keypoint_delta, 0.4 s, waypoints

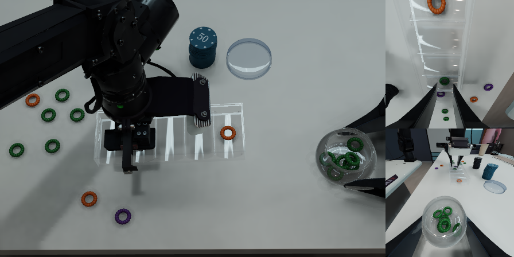R 159 660 286, -94 35 1, 1 0 100, 74. L -120 654 324, -1 100 -2, 2 -2 -100, 30. Camera 685, -6 89 45, 100 7 0

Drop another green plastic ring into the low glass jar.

R500500500500500541500500459 L500517500500501498500500507
